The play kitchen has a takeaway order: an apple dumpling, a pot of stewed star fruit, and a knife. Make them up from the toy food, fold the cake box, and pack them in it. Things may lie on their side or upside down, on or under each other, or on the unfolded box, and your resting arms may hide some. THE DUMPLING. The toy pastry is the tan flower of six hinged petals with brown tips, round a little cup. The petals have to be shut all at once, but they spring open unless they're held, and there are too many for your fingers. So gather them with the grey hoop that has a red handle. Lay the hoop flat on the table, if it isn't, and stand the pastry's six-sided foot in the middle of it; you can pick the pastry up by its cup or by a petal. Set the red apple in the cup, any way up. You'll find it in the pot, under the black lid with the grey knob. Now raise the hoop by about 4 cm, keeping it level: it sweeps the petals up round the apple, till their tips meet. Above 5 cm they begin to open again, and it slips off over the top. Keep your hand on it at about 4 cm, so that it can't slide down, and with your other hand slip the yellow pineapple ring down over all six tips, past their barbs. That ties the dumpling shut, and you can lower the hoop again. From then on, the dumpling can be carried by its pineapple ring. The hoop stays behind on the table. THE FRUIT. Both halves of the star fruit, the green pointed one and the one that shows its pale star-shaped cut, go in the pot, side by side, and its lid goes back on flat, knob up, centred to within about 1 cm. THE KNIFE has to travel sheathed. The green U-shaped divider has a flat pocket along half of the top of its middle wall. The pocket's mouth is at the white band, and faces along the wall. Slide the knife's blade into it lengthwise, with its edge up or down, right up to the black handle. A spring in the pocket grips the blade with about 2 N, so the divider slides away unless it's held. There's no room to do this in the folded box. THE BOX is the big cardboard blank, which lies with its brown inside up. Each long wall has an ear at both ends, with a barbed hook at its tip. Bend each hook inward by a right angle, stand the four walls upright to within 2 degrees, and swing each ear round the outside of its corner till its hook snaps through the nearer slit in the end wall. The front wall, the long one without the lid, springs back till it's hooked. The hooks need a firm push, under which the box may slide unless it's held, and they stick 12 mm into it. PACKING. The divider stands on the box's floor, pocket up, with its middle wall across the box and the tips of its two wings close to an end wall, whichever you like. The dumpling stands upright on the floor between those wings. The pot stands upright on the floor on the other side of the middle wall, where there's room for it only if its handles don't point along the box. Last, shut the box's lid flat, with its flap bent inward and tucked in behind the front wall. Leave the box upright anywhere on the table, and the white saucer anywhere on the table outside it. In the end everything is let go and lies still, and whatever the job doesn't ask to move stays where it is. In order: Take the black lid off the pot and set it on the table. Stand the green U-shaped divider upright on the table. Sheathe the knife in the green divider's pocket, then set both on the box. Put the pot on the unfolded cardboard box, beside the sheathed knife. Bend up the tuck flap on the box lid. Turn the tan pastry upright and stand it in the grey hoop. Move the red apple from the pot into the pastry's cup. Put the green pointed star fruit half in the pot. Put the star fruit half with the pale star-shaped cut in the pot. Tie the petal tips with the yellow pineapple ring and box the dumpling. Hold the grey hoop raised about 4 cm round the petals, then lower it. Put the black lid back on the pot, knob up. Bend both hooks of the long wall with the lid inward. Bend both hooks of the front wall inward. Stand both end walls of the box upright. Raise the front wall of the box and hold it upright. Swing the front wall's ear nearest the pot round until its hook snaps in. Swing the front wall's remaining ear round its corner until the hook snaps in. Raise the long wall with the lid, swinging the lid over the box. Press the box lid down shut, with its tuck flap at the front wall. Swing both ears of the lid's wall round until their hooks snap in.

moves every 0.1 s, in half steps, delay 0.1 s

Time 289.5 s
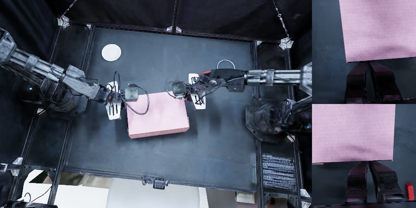C573 R535707315467594495487501599000 L470705308534594503513498401000

R486492492 L522498504
R487492490 L524496505
R488492491 L522498504
R486490492 L522496504
R486492492 L522498504
R486490492 L523498502
R488490493 L524496505
R486492492 L524496505
R487492490 L522498504
R486492492 L524496505
R486490492 L522496504
R486490492 L522498504
R487492490 L522498504
R515482495 L496486500
R542470497 L467476496
R551466501 L458476492
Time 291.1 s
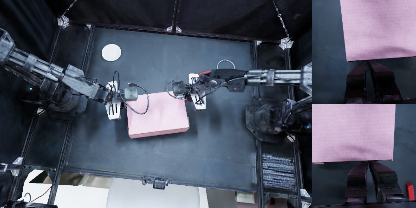C573 R535707315466594495487501599000 L470703308535594503514498401000

R569460494499502508540 L440474477504500495540
R582454487498502512540 L434466466504500491540
R589446476496502516529 L427456455506504485529
R590444473497502518510 L430454454507504483509
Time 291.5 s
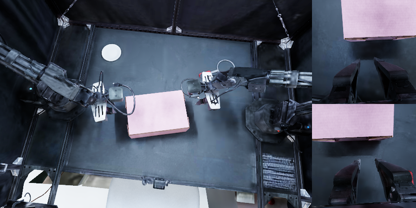C573 R548697313459591494487500599038 L457695302541591502515496401038

R591448469495500518500 L433452452508504484500
R590450468495500518500 L434452455509504482500
R559472480496500511500 L460470471509504488500
R530494488 L489484485507504494500
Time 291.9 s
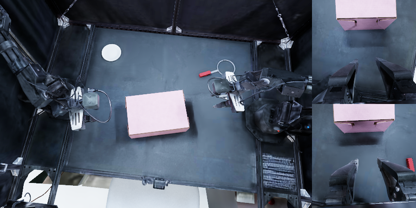C573 R561686308449585493486500599039 L444687294549587503512496401038

R511508494 L507494498
R506512496 L510496497
R507512498 L510498497
R505510498 L510498495
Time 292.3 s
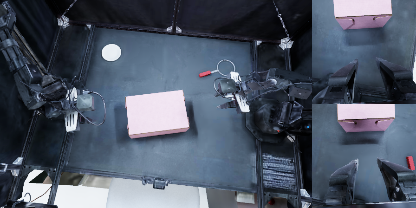C573 R562686308448585493486500599039 L444686294549587503512497401038

R505510498 L510498495
R505510498 L510500495
R505508498 L510500497
R505510498 L510500497
R505510498 L510500497
R505512498 L510500497
R505510498 L510500497
R504510500 L510498495
R505510498 L510500497
R505510498 L507500498
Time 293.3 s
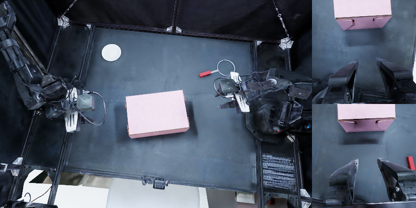C573 R562686308448585493486500599039 L444686294550587503512497401038

R505510498 L507500498
R504510500 L507500498
R505510498 L507500498
R504510500 L507502498
R504510500 L507500498
R505510498 L505500498
R504510500 L503500497
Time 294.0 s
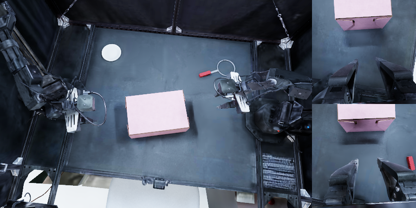C573 R562686308448585493486500599039 L445686294550587504513498401038

R505508498 L503500497
R505510498 L503500497
R504510500
R505510498 L503500499
R505510498 L503500499
R505510498 L503500499
R504510500 L503500497
R505510498 L503500497
R504510500
R505510498
R505510498
R505510498
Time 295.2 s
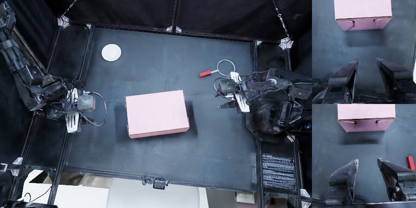C573 R562686308448585493486500599039 L445686294550587505513498401038

done
